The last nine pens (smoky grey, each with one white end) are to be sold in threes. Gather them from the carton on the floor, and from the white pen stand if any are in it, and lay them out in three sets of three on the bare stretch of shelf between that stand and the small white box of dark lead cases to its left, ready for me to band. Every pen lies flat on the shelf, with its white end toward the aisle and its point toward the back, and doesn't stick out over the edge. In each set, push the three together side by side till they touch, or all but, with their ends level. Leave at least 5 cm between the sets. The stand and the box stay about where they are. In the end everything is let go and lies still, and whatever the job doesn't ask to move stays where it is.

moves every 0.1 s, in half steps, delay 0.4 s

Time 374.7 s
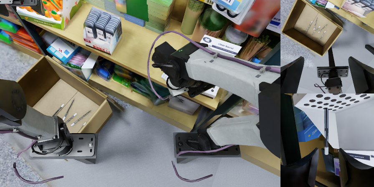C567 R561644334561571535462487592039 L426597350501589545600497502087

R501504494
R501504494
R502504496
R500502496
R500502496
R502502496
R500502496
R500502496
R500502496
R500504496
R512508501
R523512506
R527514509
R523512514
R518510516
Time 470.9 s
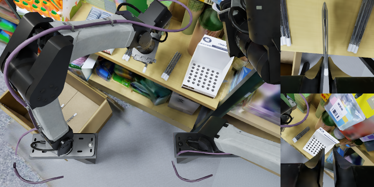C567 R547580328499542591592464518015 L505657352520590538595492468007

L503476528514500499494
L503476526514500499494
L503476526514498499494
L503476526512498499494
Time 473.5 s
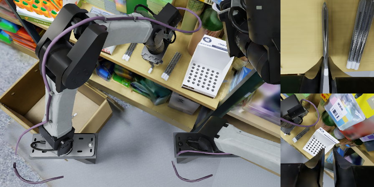C567 R547580328499542591592464518015 L513669357519594529589496455007

L487504511502496504494
L490512503500498504494
L490512505
L488512505
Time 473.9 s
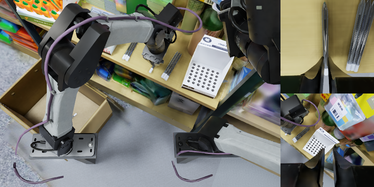C567 R547580328499542591592464518015 L513669358519594529589496455007

L487508507
L487506507
L487506507
L487506507
L487506507
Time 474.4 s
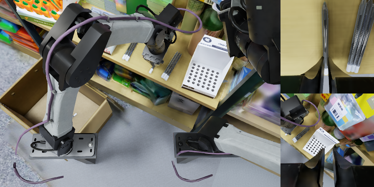C567 R547580328499542591592464518015 L513670358518594529589496455007

L488506505
L490506505
L490506505
L492506503
L492506503
L492506503
L492506503
L492506503
L492506503
L492506503
L492506503
L492504503
L492504503
L484494504500496500494
L474484505502494498494
L474484503502494498494
L474484503
L480484502
L482484500
L492488501500498504494
L500492502500500504494
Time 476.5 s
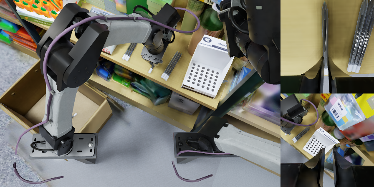C567 R547580328499542591592464518015 L513670358520593529589494456007

L500492504
L502492504
L502492504
L500492504
L500492504
L500492504
L500492504
L500492504
L500492504
L500492504
L500492504
L502492504
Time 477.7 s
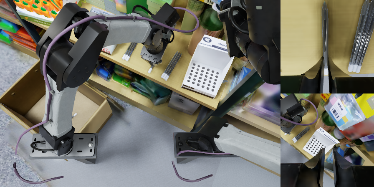C567 R547580328499542591592464518015 L512670358520594529590494456007

L502492504
L502492504504500502514
L502492504504500502509
L502492504504500500507
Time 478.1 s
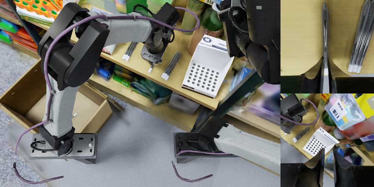C567 R547580328499542591592464518015 L512670358519594528590495456007

L502492502
L504492500
L504492500
L504492500
L507466505508500495500
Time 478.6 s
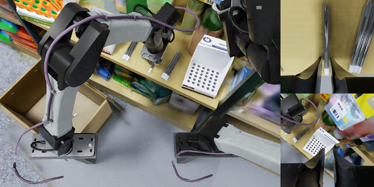C567 R547580328499542591592464518015 L512670359519594529590496456016

L511440509513500489500
L509412491514502483500
L505386473516504476500
L470368461522484476500
L442366460528466475500
L422400465524446478500
L419432476522434478500
L416470482514426481500
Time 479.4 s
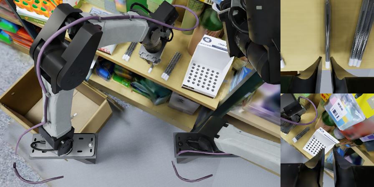C567 R547580328499542591592464518015 L510665357520593531590495457016

L408492487512420481500
L409502493512418481500
L411508495514420481500
L418514500514420481507
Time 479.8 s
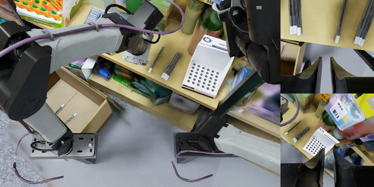C567 R547580328499542591592464518015 L497654349516589543597494476016

L418522504514420481507
L420540504513420485509
L420556504509422489505
L424560505509424491507
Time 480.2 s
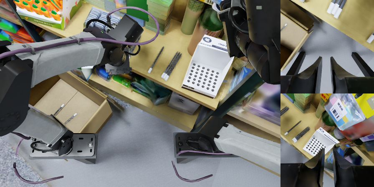C567 R547580328499542591592464518015 L479660343498590544599495513017

L427564511509424491500
L429566511509424493506
L429566515511424493500
L429568515511426493507
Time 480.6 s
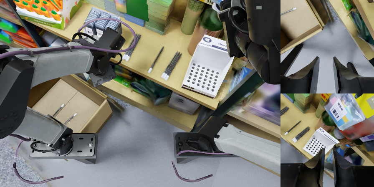C567 R547580328499542591592464518015 L463671339481591537587498549027

L429572515512426495505
L432572527514428497507
L433572535516428496500
L429576535516428498500
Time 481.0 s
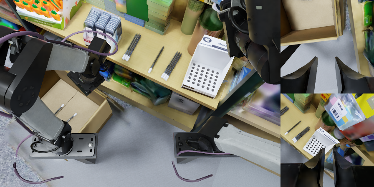C567 R547580328499542591592464518015 L449684336468592522563503578035

L427578537518428500500
L427584537518428502500
L425590532517428504500
L424598528515428505500
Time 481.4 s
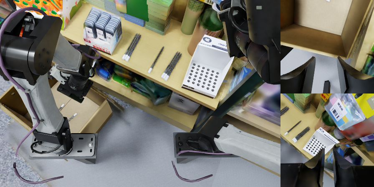C567 R547580328499542591592464518015 L437699333462592504531509595042

L424602524513428505500
L426608519511430505500
L427612517509430505500
L438618508504432504500
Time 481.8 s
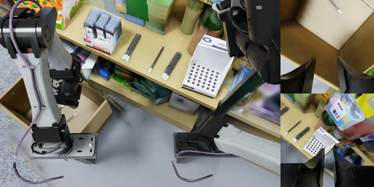C567 R547580328499542591592464518015 L425716332462592487494512599042

L447622497500434502500
L464618498500442500500
L476612496498448498500
L492594499500460496500
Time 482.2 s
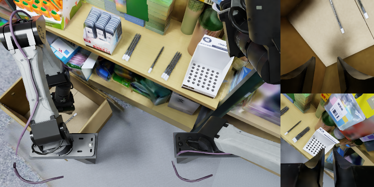C567 R547580328499542591591464518015 L413737331468591473460513591042

L500580498499466494500
L510556495497474494500
L512542495497480494500
L508518497498488496500
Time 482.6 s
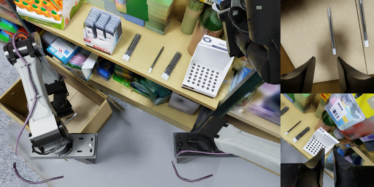C567 R547580328499542591591464518015 L405760331473590465437511577042

L502502502500492498500
L502492502500494498500
L502490504500494498500
L502490504500494498500
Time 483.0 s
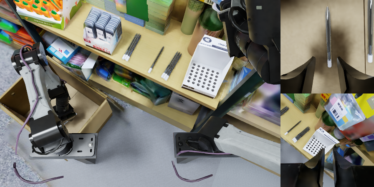C567 R547580328499542591591464518015 L403772331476590464430510571042

L502490504500494498500
L502490504500494498500
L502490504500494498500
L502490504500494498500
L502490504
L501490506
L501490506
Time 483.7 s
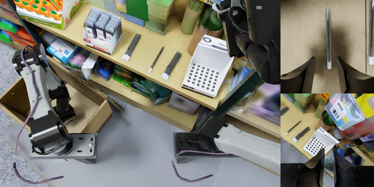C567 R547580328499542591591464518015 L403773331476590463429509570042

L501490508
L501490508
L501490508
L499504512502500500500
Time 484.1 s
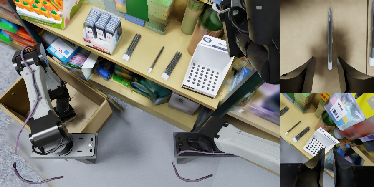C567 R547580328499542591591464518015 L404773331476590462428510569042

L497518514502502502500
L496524519
L503530508502502502500
L509526491
L513524485
L509520491
L508516495
L508514495
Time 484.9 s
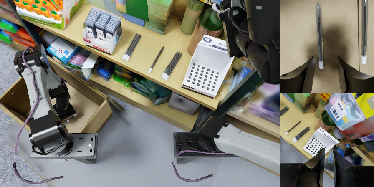C567 R547580328499542591591464518015 L402775335475590465428506569042

L507514491
L509512489
L509510487
L509506489
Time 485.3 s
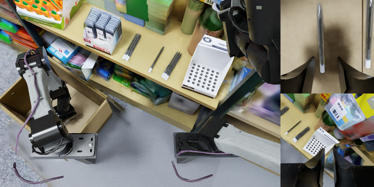C567 R547580328499542591591464518015 L402778334475590465428506569042

L509506491
L509506491
L509506491
L509506491
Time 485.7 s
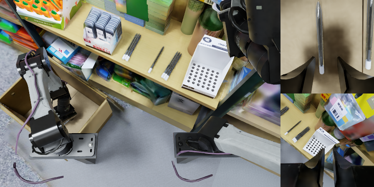C567 R547580328499542591591464518015 L402778334475590465428506569042

L509506491
L507506491
L507506491
L505504493
L506502495
L506502495
L506502495
L506502495
L506502495
L506502495
L506502495
L504502496
L504502496
L504502496
L502502496
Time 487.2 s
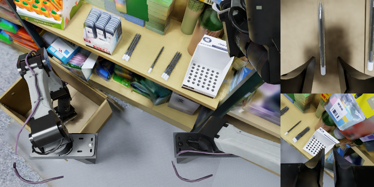C567 R547580328499542591591464518015 L402779334475590465428507569042

L502506496
L502510496
L502510496500502500486
L502512496502502500486
L505512493502502498477
L507512489502502498485
L507512489500502498477
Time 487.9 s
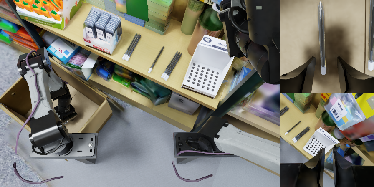C567 R547580328499542591591464518015 L402779334475590464428507569040

L509512487500502496485
L509512487500502496494
L509512487500502496494
L504474498500500498494
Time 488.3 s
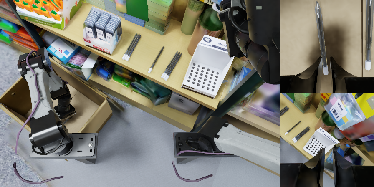C567 R547580328499542591591464518015 L402779335474590465428506569011

L497436508498498500494
L492404517502504500494
L475378551513510505494
L471354571521522506494
L481342568521534508494
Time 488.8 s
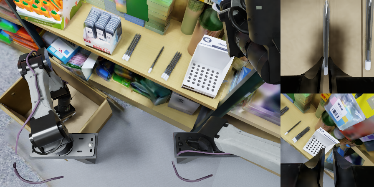C567 R547580328499542591591464518015 L402779335474590465428505569007

L505336552519548506494
L522336544519558506494
L534344543519568506494
L541350546521572508494
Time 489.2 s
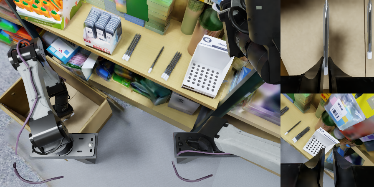C567 R547580328499542591591464518015 L405761330475589462431511571007

L547364548521574508494
L554372543519576508494
L557380531515574507494
L558384518511574505494
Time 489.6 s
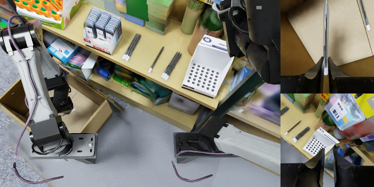C567 R547580328499542591591464518015 L413736328468590471453512587007

L558388514511572507494
L559392506509572507494
L561398508511572507494
L561400504511570507494
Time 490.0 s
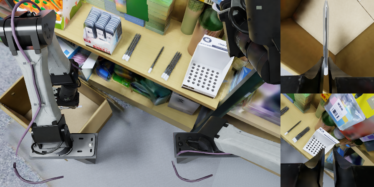C567 R547580328499542591591464518015 L425717329461591489490507599007

L561404504511570507494
L560406502509570507494
L565404512513570507494
L570400519515570507494
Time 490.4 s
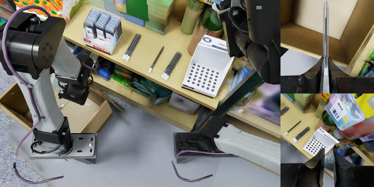C567 R547580328499542591591464518015 L438701330461592510528502596007

L575400525517570504494
L582398532518570502494
L588400532518572498494
L595400529516574496494
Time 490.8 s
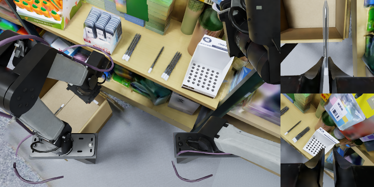C567 R547580328499542591591464518015 L450687330468591527561497579007

L600410536512574497494
L605418544508576499494
L615418563514576497494
L622418576518578494494
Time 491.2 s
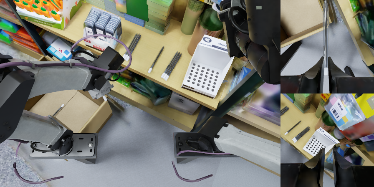C567 R547580328499542591591464518015 L463675331480589541585495552007

L627420590519578492494
L630420600521580490494
L626436598519578490494
L620448597517576490494
